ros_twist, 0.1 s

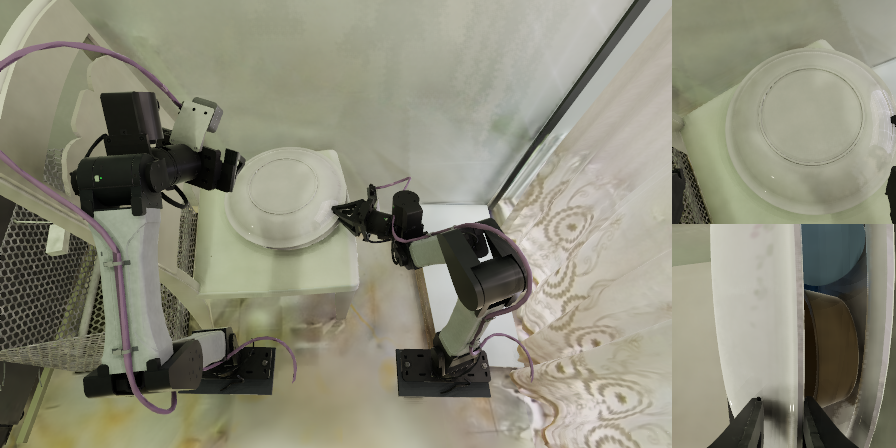R 338 3 484, 39 90 -19, -6 -18 -98, 16. L 291 224 747, 71 -27 -65, -35 -94 0, 90. Camera -132 20 1257, 49 -2 -87, 1 -100 2

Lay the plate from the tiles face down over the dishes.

right_twist: {linear: {x: 0.002, y: 0.000, z: 0.004}, angular: {x: -0.03, y: -0.02, z: -0.03}}
right_gripper: {position: 0.013}
left_twist: {linear: {x: 0.000, y: 0.000, z: 0.000}, angular: {x: 0.00, y: 0.00, z: 0.00}}
left_gripper: {position: 0.090}
